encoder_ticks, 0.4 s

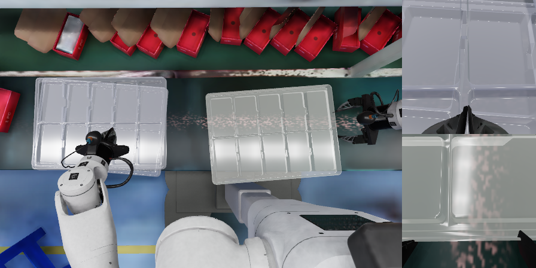R joints -102 -27 72 -99 -4 0 63, 256 -259 28, -3 46 -89, 100 6 0, 82. L joints 143 -62 -125 -103 -29 25 -25, 236 474 53, 65 -1 -76, 0 -100 1, 5. Camera 156 194 870, 8 0 -100, -1 -100 0
886,1741,2869,922,2002,2044,2768,82,3680,1347,623,872,1722,2334,1762,5

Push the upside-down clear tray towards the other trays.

846,1711,2854,816,1972,2163,2724,82,3699,1392,614,932,1732,2266,1692,0
